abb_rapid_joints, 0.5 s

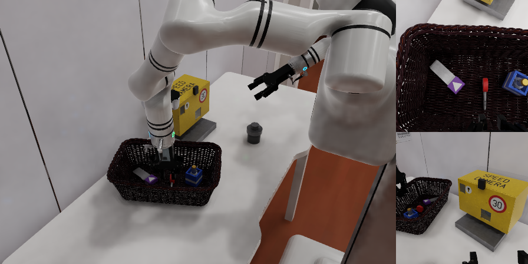R joints 58 69 -52 107 -74 -79 -19, 313 -202 160, 64 56 -53, 66 -75 0, 62. L joints -79 -63 17 -76 33 -30 52, 373 228 96, 9 -19 -98, -88 -47 1, 22. Camera -50 783 731, 42 -70 -58, -86 -51 0
T_ROB_R: MoveAbsJ [58.3,68.7,-52.2,107.1,-73.7,-79.0,-19.0], vmax, fine, tool0;
T_ROB_R: g_MoveTo 62.0;
T_ROB_L: MoveAbsJ [-79.0,-63.2,17.5,-76.0,33.1,-30.0,52.2], vmax, fine, tool0;
T_ROB_L: g_MoveTo 21.7;

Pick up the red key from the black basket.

T_ROB_L: MoveAbsJ [-76.0,-68.4,16.2,-70.5,33.2,-30.2,53.1], vmax, fine, tool0;
T_ROB_L: g_MoveTo 20.5;
